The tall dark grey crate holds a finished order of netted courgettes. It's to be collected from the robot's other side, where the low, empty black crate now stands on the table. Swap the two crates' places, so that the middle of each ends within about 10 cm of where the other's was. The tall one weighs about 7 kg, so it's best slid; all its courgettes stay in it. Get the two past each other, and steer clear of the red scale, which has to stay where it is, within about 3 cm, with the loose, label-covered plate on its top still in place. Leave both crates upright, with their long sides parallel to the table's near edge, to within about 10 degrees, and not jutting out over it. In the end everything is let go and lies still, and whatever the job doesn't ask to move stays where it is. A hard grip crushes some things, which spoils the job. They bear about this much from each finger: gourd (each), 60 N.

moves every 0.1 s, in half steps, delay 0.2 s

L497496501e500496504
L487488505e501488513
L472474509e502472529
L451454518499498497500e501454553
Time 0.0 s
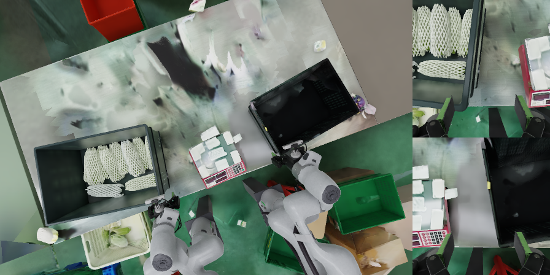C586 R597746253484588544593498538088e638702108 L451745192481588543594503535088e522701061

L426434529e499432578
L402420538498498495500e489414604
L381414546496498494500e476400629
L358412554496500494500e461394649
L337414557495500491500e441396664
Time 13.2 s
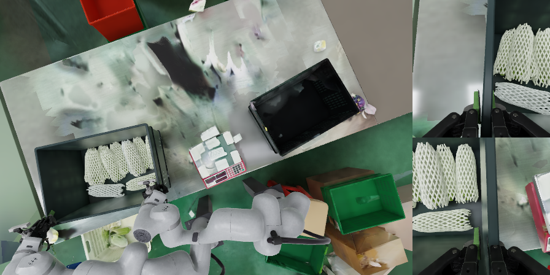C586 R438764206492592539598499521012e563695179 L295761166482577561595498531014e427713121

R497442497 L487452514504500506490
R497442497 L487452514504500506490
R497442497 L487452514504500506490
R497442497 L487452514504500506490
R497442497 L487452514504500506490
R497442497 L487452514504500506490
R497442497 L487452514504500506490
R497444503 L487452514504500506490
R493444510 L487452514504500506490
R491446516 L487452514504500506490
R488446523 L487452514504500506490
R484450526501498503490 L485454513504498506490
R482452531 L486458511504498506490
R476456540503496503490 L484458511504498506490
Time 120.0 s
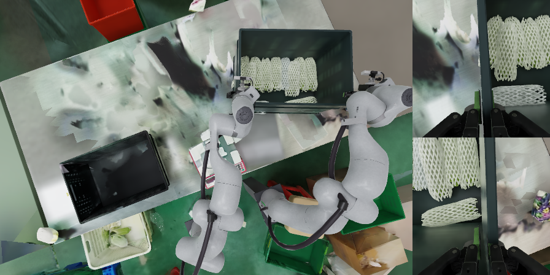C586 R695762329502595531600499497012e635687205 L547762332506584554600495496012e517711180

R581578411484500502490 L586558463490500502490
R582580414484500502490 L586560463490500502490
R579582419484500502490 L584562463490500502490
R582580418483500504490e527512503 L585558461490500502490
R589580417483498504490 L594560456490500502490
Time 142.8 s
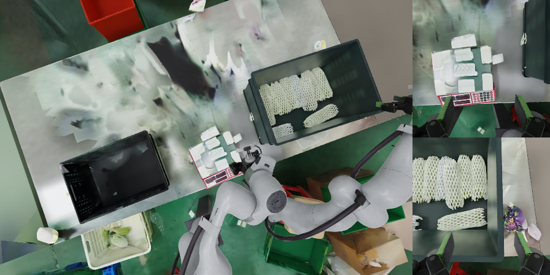C586 R727742316484588544594500533088e652692203 L545726243487593535594500535087e492674117

hold
hold
hold
hold
hold
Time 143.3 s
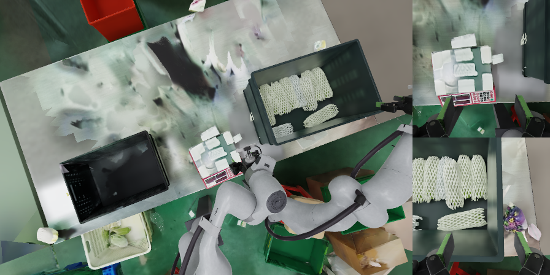C586 R727742316484588544594500533088e652692203 L545726243487593535594500535087e492674117

done
